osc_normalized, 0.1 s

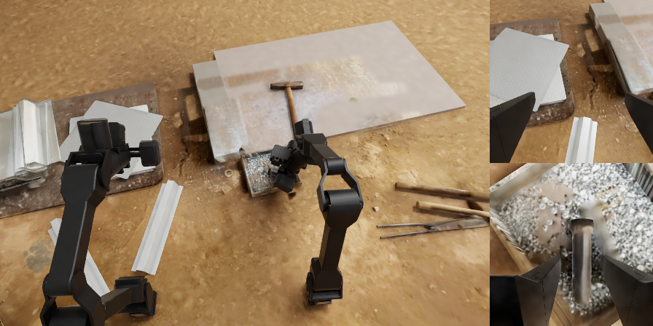R 394 -187 20, 16 37 -91, 91 -41 -1, 38. L 351 246 276, 76 -3 -65, -2 -100 2, 86. Camera -119 -40 925, 53 -2 -85, -6 -100 -1

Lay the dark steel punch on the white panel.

[-0.001, 0.000, -0.015, 0.000, 0.000, 0.000, 0.12, 0.000, 0.000, 0.000, 0.000, 0.000, 0.000, -1.00]
